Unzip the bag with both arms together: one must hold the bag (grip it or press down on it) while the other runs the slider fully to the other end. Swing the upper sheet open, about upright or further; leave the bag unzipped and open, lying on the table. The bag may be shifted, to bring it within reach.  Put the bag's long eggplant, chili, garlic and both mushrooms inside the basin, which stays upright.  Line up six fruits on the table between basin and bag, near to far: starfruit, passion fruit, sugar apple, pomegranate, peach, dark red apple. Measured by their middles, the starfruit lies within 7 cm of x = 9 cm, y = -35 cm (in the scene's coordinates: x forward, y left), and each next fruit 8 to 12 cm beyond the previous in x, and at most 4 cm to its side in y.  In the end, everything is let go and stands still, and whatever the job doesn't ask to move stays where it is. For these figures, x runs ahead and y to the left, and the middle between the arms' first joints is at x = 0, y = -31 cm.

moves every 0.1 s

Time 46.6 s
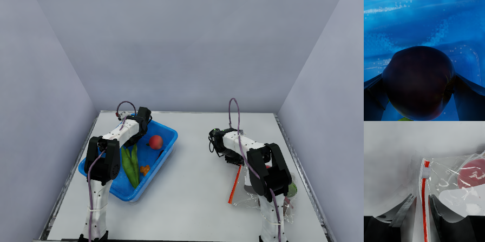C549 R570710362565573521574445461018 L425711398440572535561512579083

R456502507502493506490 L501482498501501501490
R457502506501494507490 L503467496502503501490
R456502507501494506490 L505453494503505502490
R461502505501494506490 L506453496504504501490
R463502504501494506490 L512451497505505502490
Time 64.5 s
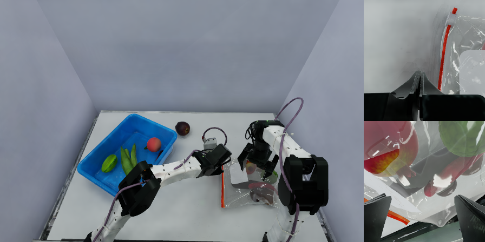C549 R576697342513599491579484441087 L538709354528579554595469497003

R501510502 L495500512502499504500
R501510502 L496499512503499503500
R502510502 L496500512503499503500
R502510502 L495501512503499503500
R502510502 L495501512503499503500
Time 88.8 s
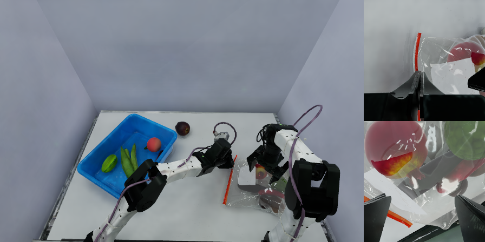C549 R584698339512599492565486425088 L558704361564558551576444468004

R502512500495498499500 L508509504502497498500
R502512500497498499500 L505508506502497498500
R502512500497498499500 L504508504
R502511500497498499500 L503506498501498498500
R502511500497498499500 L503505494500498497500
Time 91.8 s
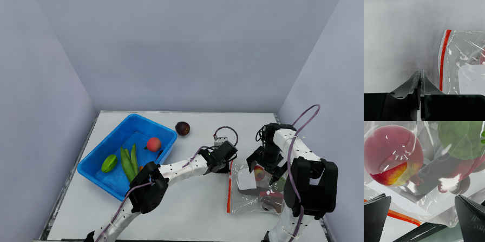C549 R584698339512598488566483427088 L549711356538579548593467481004

R502511504 L496497509503499507500
R502510504 L500493509503499503500
R502511504 L499492507504500502500
R502511504 L500492507504500501500
R502511504 L499493507503500502500
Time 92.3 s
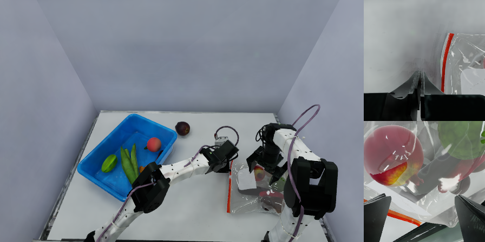C549 R584698339512598488566483427088 L549712357536580548593470481004

R502511504 L499493507503500502500
R502511504 L499493507503500502500
R502510504 L499493507504500502500
R502510504 L499494506503500501500
R502510504 L498496504
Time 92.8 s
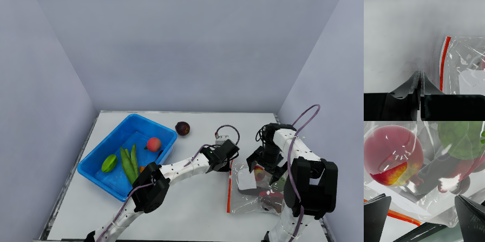C549 R584698339512598488566483427088 L549710358535579550594471480004

R502511504 L499498502
R502510504 L499498502
R502511504 L500498501
R502510504
R502510504
R502510504
R502511503499499499500 L499488496
R502512503498499498500 L499480493
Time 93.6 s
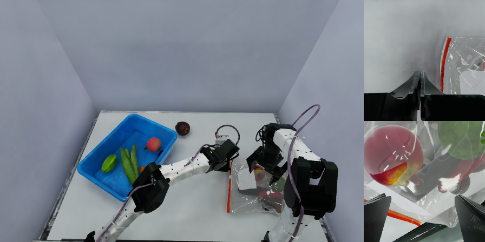C549 R584698339512598488566483427088 L549710358535579551594472480004

R502512503 L499478492
R501513503497499497500 L501474493501499497500
R502514502497499497500 L504472492503499494500
R502515502496499496500 L505471493504498490500
R503515501496500495500 L505471493505498488500
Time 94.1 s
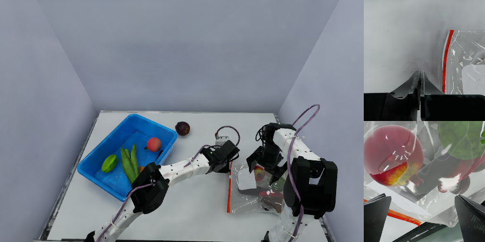C549 R584698339512598487566482427088 L547710356534580550594473480004

R503515501496500495500 L507472495505497486500
R503515501496500495500 L509473498506496484500
R503515501497500495500 L511475498506496483500
R503515501497500495500 L510475498506496483500
R503515501497500495500 L512473498506496482500
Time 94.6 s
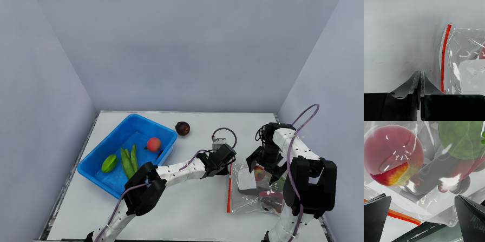C549 R584698339512598487566482427087 L548710354540575553592465481004

R503515501497500495500 L512471498506496482500
R503515501497500495500 L512471498506496481500
R503515501497500495500 L512471497507497481500
R503515501497500496500 L511472497507497481500
R503515501497500496500 L511472497507497481500
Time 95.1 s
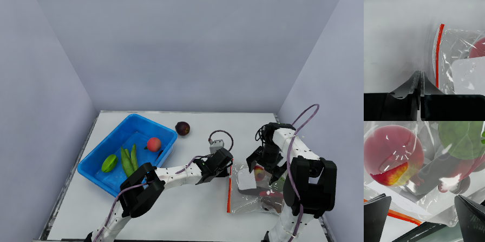C549 R584698339512598487566482427087 L549709354546567557588456481004

R503515501497500495500 L512472497506497482500
R503515501497500496500 L512472497506497482500
R503515501497500496500 L512474497505497485500
R503515501497500495500 L511478496503498488500
R503515501497500496500 L511480495503498490500
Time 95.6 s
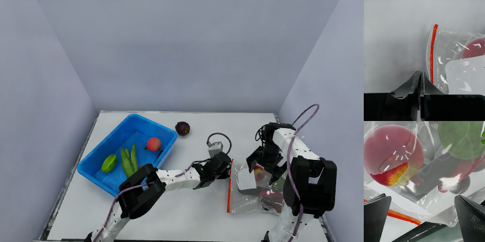C549 R584698339512598487566482427087 L551709353551560561584448482004

R503515501497500495500 L511481495502499490500
R503515501497500496500 L511480495502500490500
R503515501497500496500 L511481495502500490500
R503515501497500495500 L511481495501500490500
R503515501497500496500 L511481495501500490500
R503515501497500496500 L511481495501501490500
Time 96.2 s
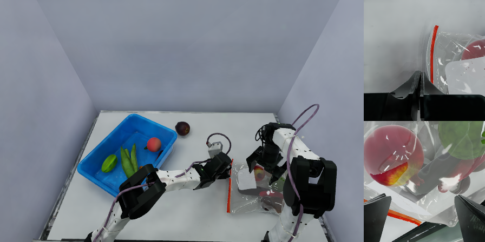C549 R584698339512598487566482427087 L551709353550560563583448483004

R503515501497500496500 L511481495501501491500
R503515501497500496500 L510481495502501492500
R503515501497500496500 L510480495502502494500
R503515501497500496500 L510481496502502494500
R503515501497500496500 L510482497502502495500
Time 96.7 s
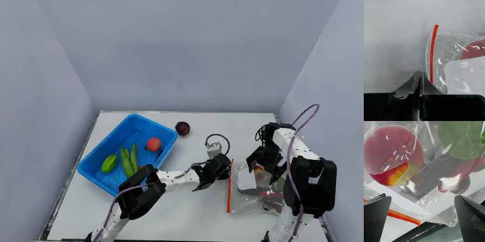C549 R584698339512598487566482427087 L551709353551558563582446484003

R503515501497500495500 L510482497501502495500
R503515501497500495500 L509483498501502495500
R503515501497500496500 L509483498501502495500
R503515501497500496500 L510485498501502495500
R503515501497500496500 L510486499502502495500
R503515501497500495500 L510487499501502495500
R503515501497500496500 L510487499501502495500
R503515501497500496500 L509487499501502495500
R503515501497500496500 L509487499501502495500
R503515501497500496500 L509488499501502495500
R503515501497500496500 L509488499501502495500
R503515501497500496500 L509488499501502496500
R503515501497500495500 L509488499501502495500
R503515501497500495500 L509488499501502495500
R503515501497500496500 L509488499501502495500
R503515501497500496500 L509488499501502495500
R503515501497500496500 L509488499501502496500
R503515501497500496500 L504485500501502495500
R503515501497500496500 L498483502501502495500
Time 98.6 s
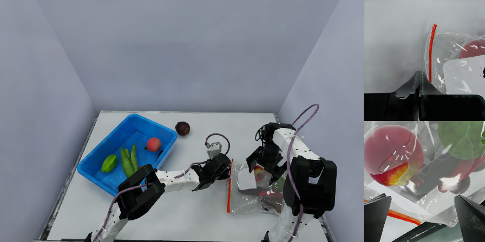C549 R584698339512598487566482427087 L551708353551558563582446484002

R503515501497500495500 L501483501501502496500
R503515501497500496500 L504485501501502496500
R503515501497500496500 L502500503
R503515501497500496500 L484542511497495513500
R503515501497500496500 L468576518494491522500
